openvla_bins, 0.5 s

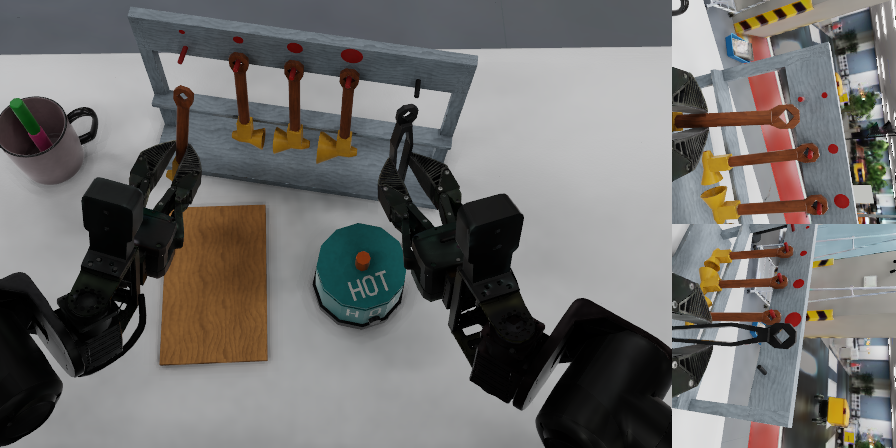R 73 -66 788, -31 -72 62, 95 -26 18, 18. L -186 -86 849, 19 -73 65, 96 27 2, 13. Camera 865, 3 -41 -91

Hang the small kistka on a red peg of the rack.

135 122 152 122 152 172 0 132 106 132 147 137 101 0
